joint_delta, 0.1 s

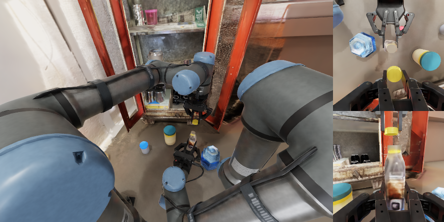R joints 15 -95 -139 -123 34 -184, 307 -71 166, 94 -33 -3, -33 -94 0, 35. L joints -121 -92 -95 -85 90 -192, 360 -85 283, -2 1 -100, 32 95 0, 30. Camera -112 -9 744, 75 12 -65, 11 -99 -6

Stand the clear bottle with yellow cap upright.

R500499501499501503466 L499505493501500499470
